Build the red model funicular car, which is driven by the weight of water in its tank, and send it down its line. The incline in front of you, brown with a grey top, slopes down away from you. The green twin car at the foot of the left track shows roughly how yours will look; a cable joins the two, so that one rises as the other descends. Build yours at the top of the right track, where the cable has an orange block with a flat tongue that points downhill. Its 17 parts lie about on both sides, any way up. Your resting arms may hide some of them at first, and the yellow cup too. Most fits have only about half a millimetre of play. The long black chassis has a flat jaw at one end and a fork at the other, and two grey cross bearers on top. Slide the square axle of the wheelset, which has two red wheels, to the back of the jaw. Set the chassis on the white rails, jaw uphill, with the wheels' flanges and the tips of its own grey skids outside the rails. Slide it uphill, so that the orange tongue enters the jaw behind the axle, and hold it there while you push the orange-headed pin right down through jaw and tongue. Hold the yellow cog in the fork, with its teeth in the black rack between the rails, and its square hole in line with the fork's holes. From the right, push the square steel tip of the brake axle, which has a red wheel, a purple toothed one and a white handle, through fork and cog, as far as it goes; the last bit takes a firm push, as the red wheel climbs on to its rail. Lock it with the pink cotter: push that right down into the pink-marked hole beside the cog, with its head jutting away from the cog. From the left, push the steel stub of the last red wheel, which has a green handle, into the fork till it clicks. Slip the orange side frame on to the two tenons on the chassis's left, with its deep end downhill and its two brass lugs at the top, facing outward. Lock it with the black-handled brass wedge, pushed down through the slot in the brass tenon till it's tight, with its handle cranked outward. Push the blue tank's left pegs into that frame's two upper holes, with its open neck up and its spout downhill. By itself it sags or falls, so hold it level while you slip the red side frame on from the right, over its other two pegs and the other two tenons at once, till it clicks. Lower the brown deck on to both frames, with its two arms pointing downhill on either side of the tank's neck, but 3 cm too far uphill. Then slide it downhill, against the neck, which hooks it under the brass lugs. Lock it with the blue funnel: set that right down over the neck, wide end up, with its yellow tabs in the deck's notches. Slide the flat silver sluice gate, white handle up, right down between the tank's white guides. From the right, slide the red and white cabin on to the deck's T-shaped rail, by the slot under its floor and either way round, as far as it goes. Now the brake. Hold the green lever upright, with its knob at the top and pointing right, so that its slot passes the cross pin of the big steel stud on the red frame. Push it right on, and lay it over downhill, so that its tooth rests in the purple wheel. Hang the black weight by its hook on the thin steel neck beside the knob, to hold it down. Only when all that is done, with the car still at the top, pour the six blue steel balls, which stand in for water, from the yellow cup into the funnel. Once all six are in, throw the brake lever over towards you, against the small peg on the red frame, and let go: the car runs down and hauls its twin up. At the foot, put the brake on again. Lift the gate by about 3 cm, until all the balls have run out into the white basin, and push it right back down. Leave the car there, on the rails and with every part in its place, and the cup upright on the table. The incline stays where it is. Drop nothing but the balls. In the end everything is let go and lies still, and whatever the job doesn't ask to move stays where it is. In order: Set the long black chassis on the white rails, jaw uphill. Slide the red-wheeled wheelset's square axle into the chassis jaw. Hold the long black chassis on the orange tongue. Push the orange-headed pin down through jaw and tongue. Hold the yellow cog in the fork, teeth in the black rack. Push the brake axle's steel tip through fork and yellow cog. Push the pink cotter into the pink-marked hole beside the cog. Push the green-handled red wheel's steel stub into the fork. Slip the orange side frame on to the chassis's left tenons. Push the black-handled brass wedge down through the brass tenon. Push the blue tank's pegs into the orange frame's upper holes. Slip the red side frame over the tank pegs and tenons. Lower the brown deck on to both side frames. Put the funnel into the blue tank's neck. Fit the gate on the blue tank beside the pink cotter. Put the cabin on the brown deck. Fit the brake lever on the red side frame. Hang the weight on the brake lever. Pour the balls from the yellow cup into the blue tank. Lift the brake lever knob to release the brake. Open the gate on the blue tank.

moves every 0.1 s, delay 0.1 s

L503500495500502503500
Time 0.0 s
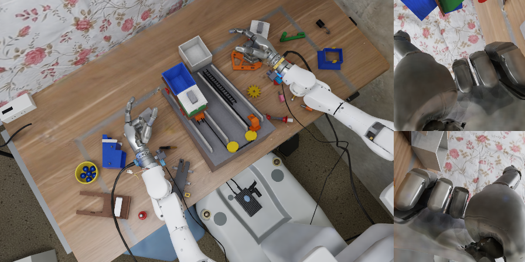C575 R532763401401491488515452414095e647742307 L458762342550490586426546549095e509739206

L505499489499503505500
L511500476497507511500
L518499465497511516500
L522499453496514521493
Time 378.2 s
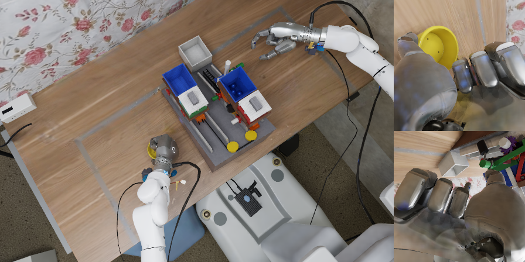C575 R552759391438568460554500416036e664725322 L460794310434570528538498593075e486714189

R482507486 L500500500
R482507486501500498500
R484506488
R489503492 L500500500500500500514
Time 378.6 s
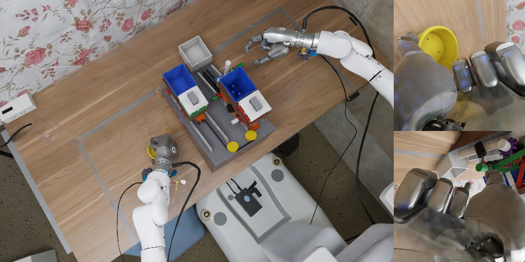C575 R547761387440570463553500415036e664726320 L460794310434570528538498593075e486714189

R492502494501500500500 L500500500500500500505
R496501497 L503496498500500500518
R497500498 L506491499501500500513
L514479497501500500506
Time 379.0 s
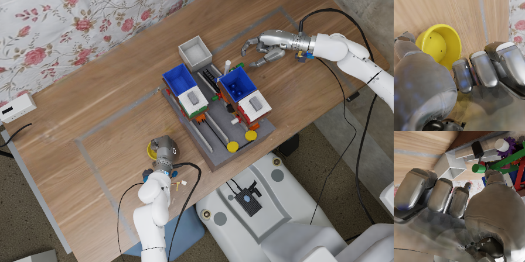C575 R545762385440571463553501415036e664727320 L461795309434570527537499593084e486713188

L521471494
L511475498
L497484503
L479481508501500501500
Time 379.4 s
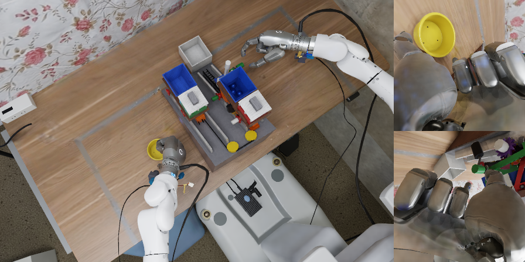C575 R544762385440571463553501415036e663727320 L466788307434570527537499593088e485709185

L469473512502500502500
L464467514502500502500
L465466513
L471469512e495496510
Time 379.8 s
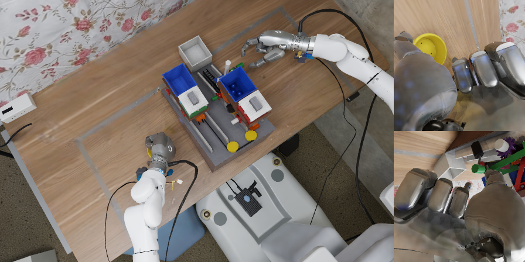C575 R544762385440571463553501415036e663727320 L456781309434570527538501593088e483707188

L477473510503499500500e496498508
L486480508
L490485506
L496490505
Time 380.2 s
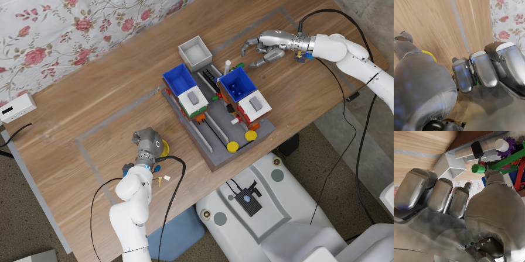C575 R544762385440571463553501415036e663727320 L448774311433570527537500593088e482706191

L499492505
L500494504
L500494504
L500494503
L500494503
L499495503
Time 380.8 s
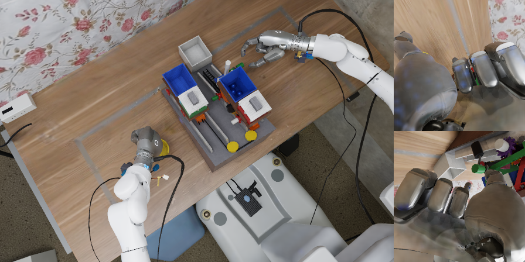C575 R544762385440571463553501415036e663727320 L448773311433570527537499593088e482705191

L500497502
L500498501
hold
hold
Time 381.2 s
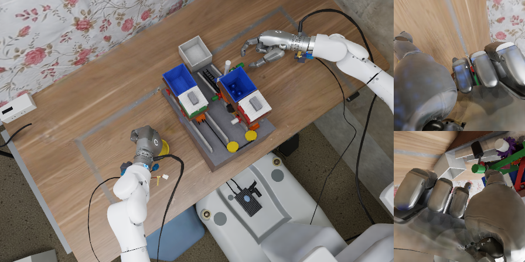C575 R544762385440571463553501415036e663728319 L448772312433569528537498593088e481705191

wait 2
R496507497
R492512496
R491513494
R494508496
R495505497
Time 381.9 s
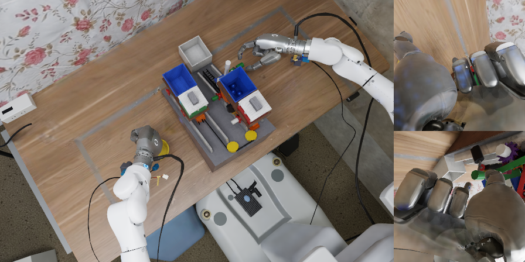C575 R541766383440571463553501415036e661729319 L448772312433569528537498593088e481705191

R496505497
R495505496
R495505497
R495505497
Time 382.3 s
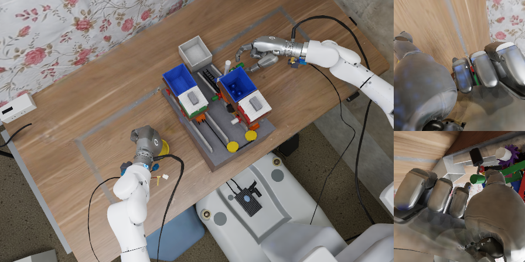C575 R540768383440571463553501415036e660730319 L448772312433569528537498593088e481705191

R497503498500500500488
R498500499500500500488
R499498500500500500485
R498497499500500500492
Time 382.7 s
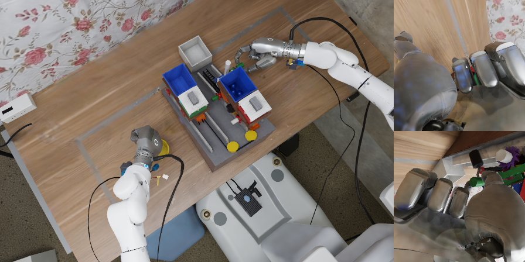C575 R539769382440571463552500415022e659730319 L448772312433569528537498593088e481705191

R499498499500500500484
R499499499500500500486
R500500499500500500488
R500499499500500500488
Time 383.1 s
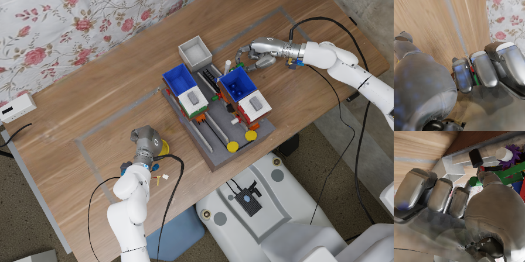C575 R538769382440571464552500415015e659730319 L448772312433569528537498593088e481705191

R500500499500500500488
hold
hold
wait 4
R501487498
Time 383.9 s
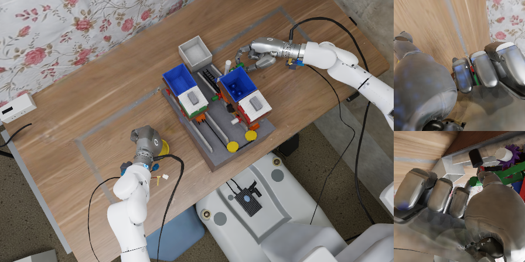C575 R538769382440571464552500415015e660730318 L448772312433569528537498593088e481705191

R503474496
R505467492
R507468490
R509472486
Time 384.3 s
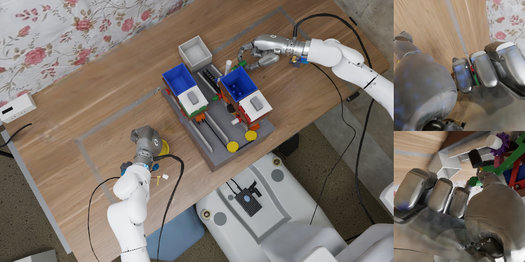C575 R540760380440571464552500415015e664728318 L448772312433569528537498593088e481705191

R510473483
R512477479
R514480477
R516486474
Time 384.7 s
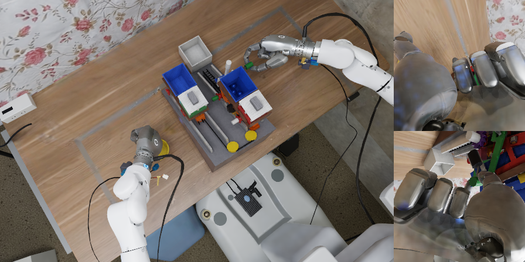C575 R545750372440571464552500415015e674726313 L448772312433569528537498593088e481705191

R516489473
R516495473
R515498475
R511500482
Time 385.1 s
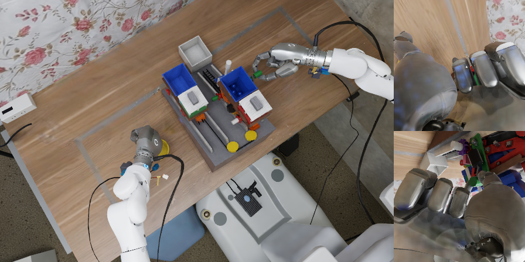C575 R550747363440571464552501415015e682724308 L448772312433569528537498593088e481705191

R509502485
R508503487
R507504488e505503488
R505503490e504504490
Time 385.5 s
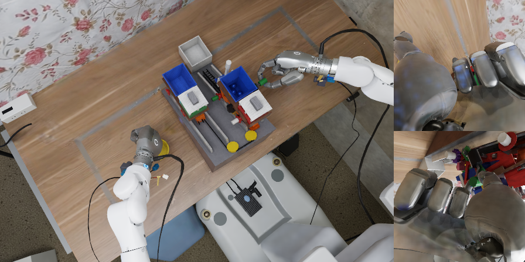C575 R554748357440571464552501415015e686723303 L448772312433569528537498593088e481705191

R503501494
R503501495
R503502495
R503502494
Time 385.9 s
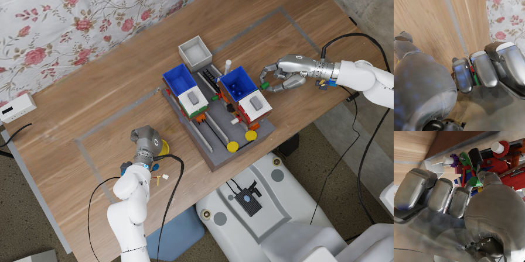C575 R555749355440571464552500415015e688724300 L448772312433569528537498593088e481705191

R503502494
R503501495
R501500498
hold
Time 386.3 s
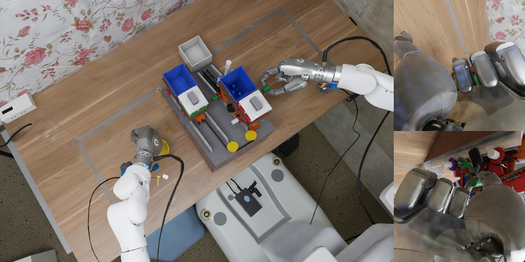C575 R557750353440571464552500415015e689724298 L448772312433569528537498593088e481705191

hold
hold
R500499500500500500514
R500499500500500500506
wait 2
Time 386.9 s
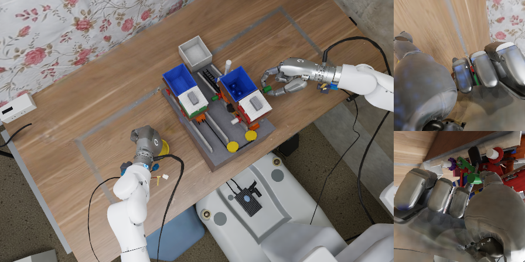C575 R556750353440571464552500415019e689724298 L448772312433569528537498593088e481705191

hold
hold
hold
R500500500500500500518
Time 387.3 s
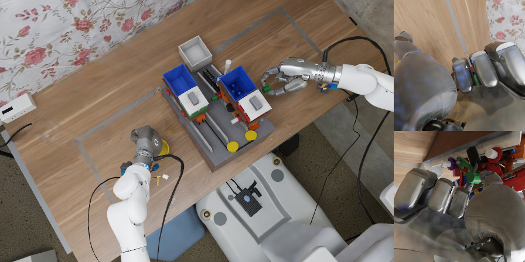C575 R556750353440571464552501415019e689724298 L448772312433569528537498593088e481705191

R500500500500500500518
R500500500500500500509
hold
hold
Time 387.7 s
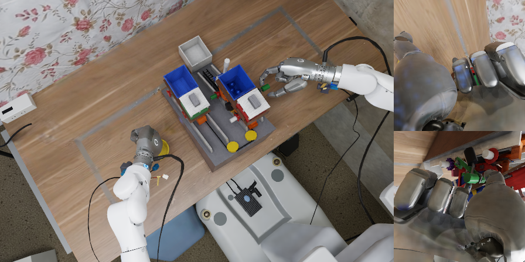C575 R556750353440571464552501415033e689724298 L448772312433569528537498593088e481705191

hold
hold
R508495505
R515488510
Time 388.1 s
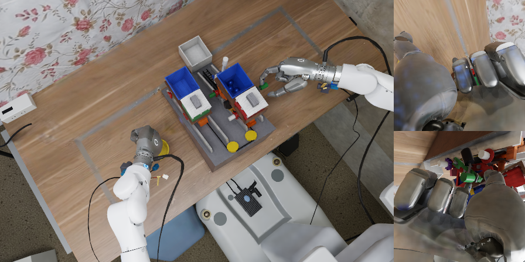C575 R557749353440571463552501415033e689723298 L448772312433569528537498593088e481705191

R518489514
R516493512
R513497509
R510498508
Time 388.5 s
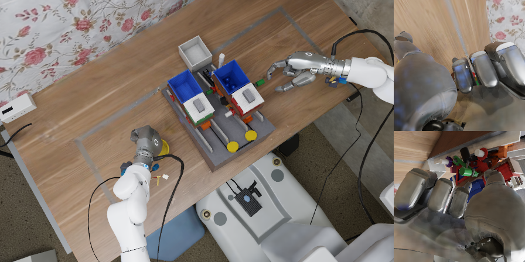C575 R562746356440571463552501415033e691722297 L448772312433569528537498593088e481705191

R508498507
R508498506
R507498505
R507498506
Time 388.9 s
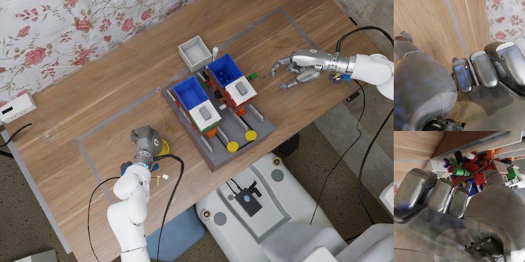C575 R565745358440571463552501415033e691721297 L448772312433569528537498593088e481705191

R507498505
R505499504
R502500502
hold
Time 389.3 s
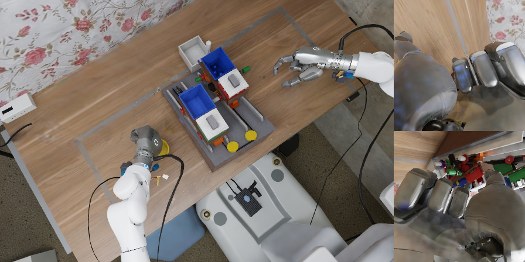C575 R567744360440571464552501415033e692720297 L448772312433569528537498593088e481705191

hold
hold
hold
hold
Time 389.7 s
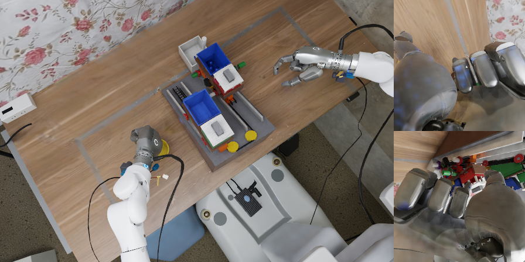C575 R567744360440571464552501415033e692720297 L448772312433569528537498593088e481705191

hold
hold
hold
hold
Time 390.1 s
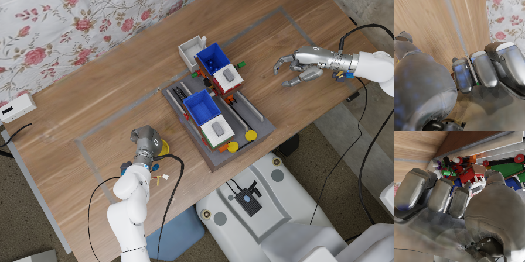C575 R567744360440571464552501415033e692720297 L448772312433569528537498593088e481705191

hold
hold
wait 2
R497502503501500498500
R494504506502500497500
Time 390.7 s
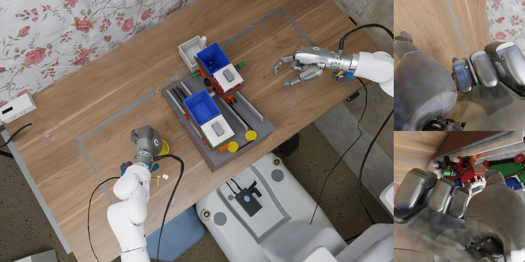C575 R567745360440571464552500415033e692720298 L448772312433569528537498593088e481705191

R484507514504500493500
R477511521506500489500
R469512527509499486500
R465514529510499485500
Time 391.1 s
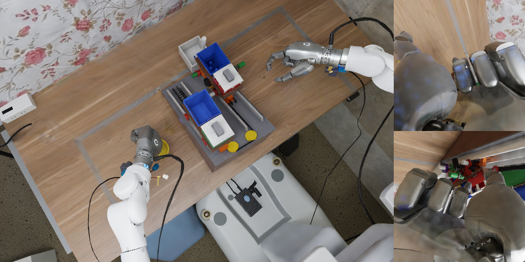C575 R561749367450581469552499414033e687718307 L448772312433569528537498593088e481705191

R466512527510499486500
R469510524509499488500
R472508520507499490500
R474508518506500491500
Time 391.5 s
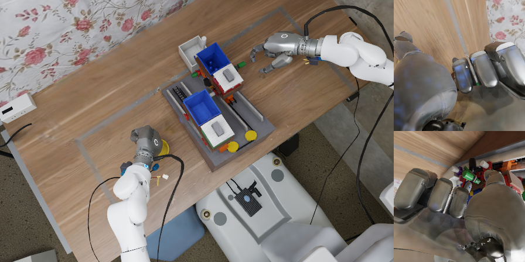C575 R550756377467592480552500415033e676715321 L448772312433569528537498593088e481705191

R478505514505499493500
R482503511504499494500
R488502508503500496500
R491501504
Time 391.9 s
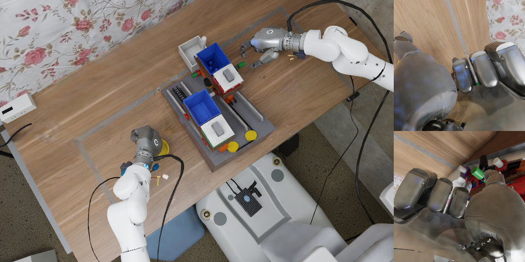C575 R544759383477596486552500415033e666716327 L448772312433569528537498593088e481705191

R495500502
R498500501
R498499500
R498499499
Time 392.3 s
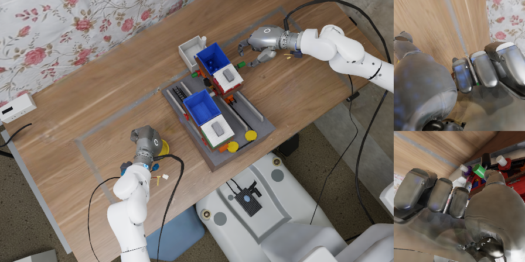C575 R542759384478597487552500415033e664716328 L448772312433569528537498593088e481705191

R498499499
R498500499
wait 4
R498507499
R497513498
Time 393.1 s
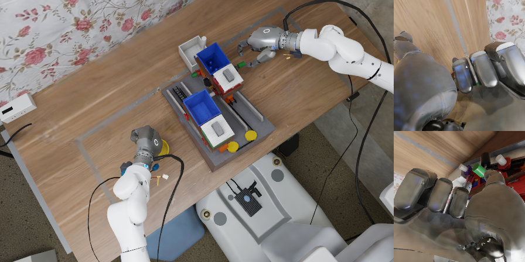C575 R542759384478597487552501415033e664717328 L448772312433569528537498593088e481705191

R497516497
R499512498
R499510498
R499509499
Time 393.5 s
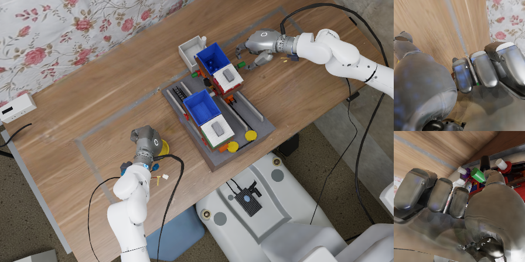C575 R540763383478597487552501415033e663718328 L448772312433569528537498593088e481705191

R499510498
R499510498
R499508498
R499505498500500499490
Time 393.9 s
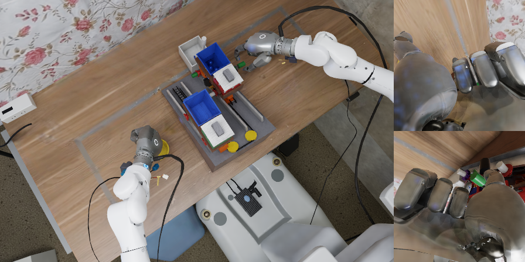C575 R540766383478597487552501415033e662719327 L448772312433569528537498593088e481705191

R499503499500500499490
R498501499500500500487
R498499499500500500492
R499500500500500500483
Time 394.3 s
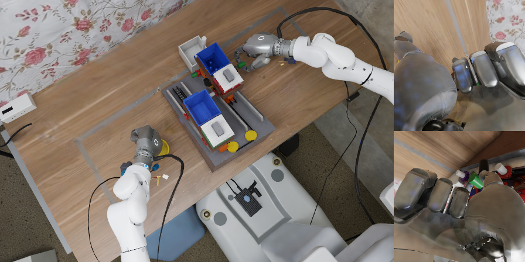C575 R539767383478597487552500415016e662719327 L448772312433569528537498593088e481705191

R499500499500500500486
R499500499500500500488
R499500499500499500488
R500500499500499500488
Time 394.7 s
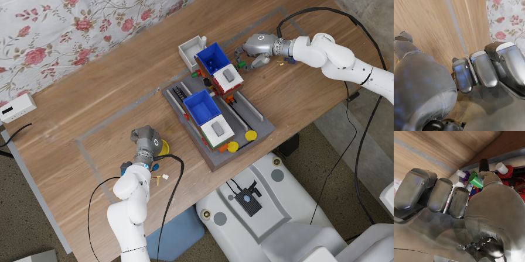C575 R539767383478597487552500415015e662720327 L448772312433569528537498593088e481705191

hold
hold
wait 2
R493494507
R487488515
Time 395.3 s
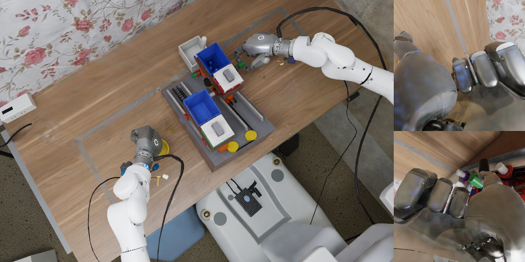C575 R539767383479597487553500415015e660719328 L448772312433569528537498593088e481705191

R483487522
R483491524
R483496525
R483499525
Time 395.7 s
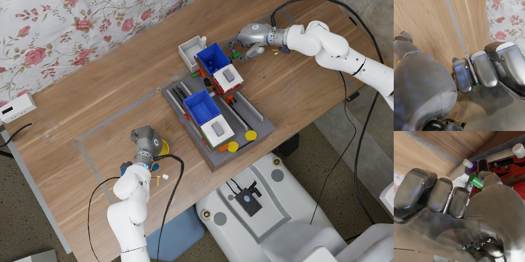C575 R533763391478597487553500415015e653718332 L448772312433569528537498593088e481705191

R484504524
R484507524
R485511523
R486515522
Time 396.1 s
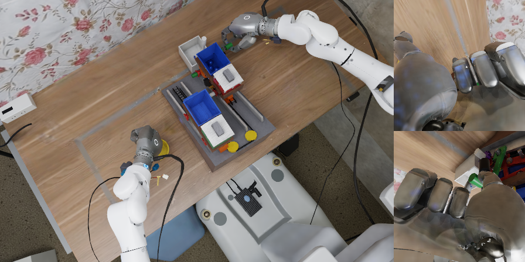C575 R527765401478597487553500415015e643716335 L448772312433569528537498593088e481705191

R487518520
R489521518
R491523514
R494522511
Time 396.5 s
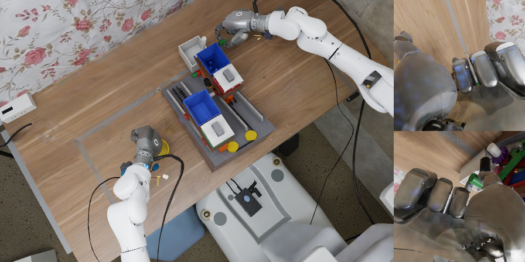C575 R522772408478597487553501415015e632715337 L448772312433569528537498593088e481705191

R496517508
R498515505
R499513504
R499512503
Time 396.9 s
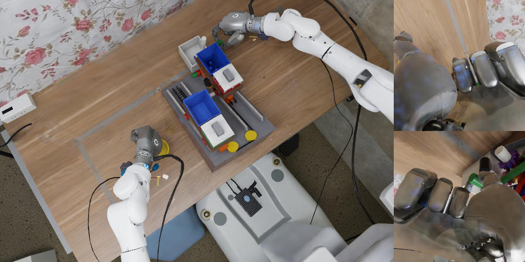C575 R520778410478597487553500415015e626713337 L448772312433569528537498593088e481705191

R500509503
R500507503
R500506503
R500507503
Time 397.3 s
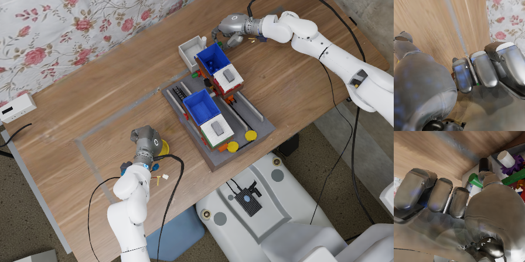C575 R520782411478597487553500415015e623713337 L448772312433569528537498593088e481705191

R500508502
R500506502
R501503501
hold
